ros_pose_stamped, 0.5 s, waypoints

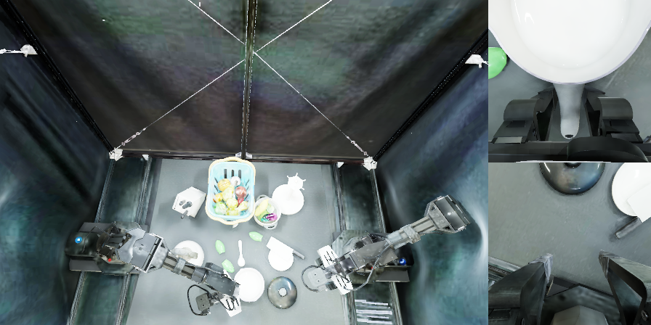R -88 -290 138, -12 26 -96, 91 42 0, 49. L -154 36 16, -4 5 -100, -90 -43 2, 25. Camera -211 8 1243, 45 -1 -89, 3 -100 3
right_pose: {position: {x: -0.0882, y: -0.2896, z: 0.1380}, orientation: {x: -0.532, y: -0.834, z: -0.077, w: 0.122}}
right_gripper: {position: 0.0486}
left_pose: {position: {x: -0.1538, y: 0.0362, z: 0.0161}, orientation: {x: -0.845, y: 0.534, z: 0.033, w: 0.011}}
left_gripper: {position: 0.0254}

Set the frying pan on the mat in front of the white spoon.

right_pose: {position: {x: -0.0881, y: -0.2900, z: 0.1309}, orientation: {x: -0.536, y: -0.835, z: -0.068, w: 0.106}}
right_gripper: {position: 0.0497}
left_pose: {position: {x: -0.1539, y: 0.0358, z: 0.0167}, orientation: {x: -0.845, y: 0.534, z: 0.033, w: 0.011}}
left_gripper: {position: 0.0395}
